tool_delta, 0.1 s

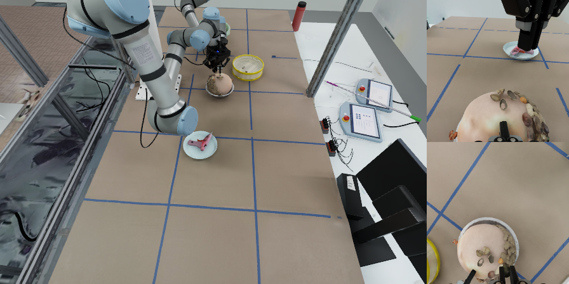R 7 765 1045, 5 99 11, -83 10 -55, 12. L 41 849 1137, 1 61 -79, -100 0 -1, 0. Camera 995, 0 82 58, 100 0 0

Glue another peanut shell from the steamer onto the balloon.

R453465472501498477489 L500500500500500500500
